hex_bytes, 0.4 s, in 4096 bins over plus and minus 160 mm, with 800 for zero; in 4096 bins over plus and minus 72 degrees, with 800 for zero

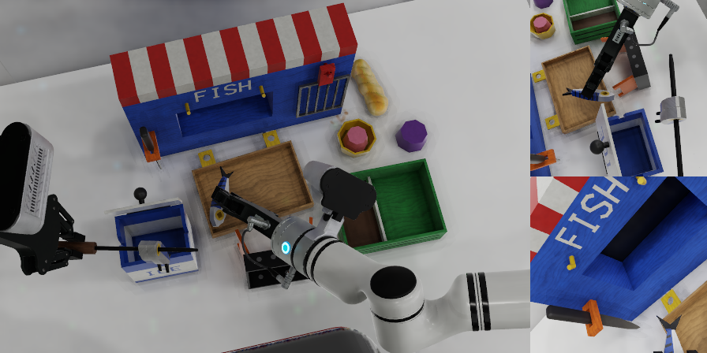R -52 932 289, -59 59 55, 67 73 -7, 22. L -226 803 191, 38 93 -1, -5 1 -100, 14. Camera 1032, 0 95 33, 100 0 0

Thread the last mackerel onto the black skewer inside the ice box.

7706D156D93072FBBBD49800800800800800800FFF
